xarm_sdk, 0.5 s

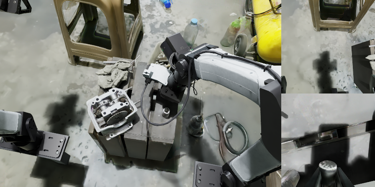R 231 -82 42, 5 24 -97, 98 -19 0, 19. L 272 354 301, 47 1 -88, 0 -100 -1, 98. Camera -106 -61 701, 44 9 -90, 19 -98 0
right.set_servo_cartesian([230.7, -82.4, 41.7, -179.9, -14.4, 78.9])
right.set_gripper_position(161)
left.set_servo_cartesian([271.9, 354.3, 301.4, -179.4, -28.1, -0.2])
left.set_gripper_position(850)

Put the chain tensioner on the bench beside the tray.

right.set_servo_cartesian([229.2, -82.1, 23.3, -179.9, -14.0, 78.4])
right.set_gripper_position(0)
left.set_servo_cartesian([271.8, 354.3, 301.4, -179.4, -28.1, -0.2])
